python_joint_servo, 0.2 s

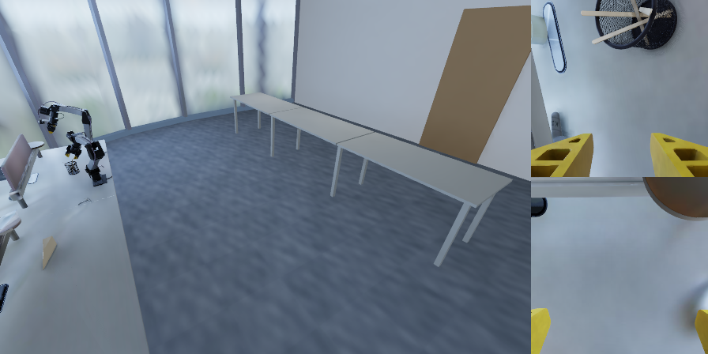R joints -13 76 97 -85 -6 -11, 267 -354 302, 46 1 -89, 0 -100 -1, 94. L joints -65 43 52 -64 -17 48, 127 158 200, 50 -36 -79, -79 18 -58, 35. Camera -226 2663 1129, -47 -73 -51, -84 54 0
right.servo_j([-0.221, 1.322, 1.692, -1.477, -0.103, -0.196])
right.gripper.move(0.094)
left.servo_j([-1.135, 0.751, 0.900, -1.125, -0.298, 0.833])
left.gripper.move(0.035)

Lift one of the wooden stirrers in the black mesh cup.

left.servo_j([-1.283, 0.794, 0.873, -1.082, -0.359, 0.913])
left.gripper.move(0.034)
